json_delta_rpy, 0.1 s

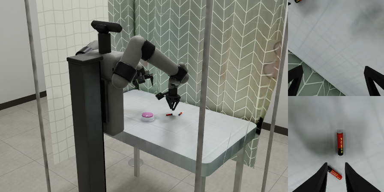R 500 -47 53, 0 -1 -100, 51 86 -1, 26. L 455 136 169, 28 -16 -95, -60 75 -30, 89. Camera -1063 -1126 824, 72 60 -34, 64 -77 0

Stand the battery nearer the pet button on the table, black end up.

{"right": {"position": {"x": -0.8, "y": 3.2, "z": -6.0}, "rotation": {"roll": 0.2, "pitch": 0.3, "yaw": 0.5}}}
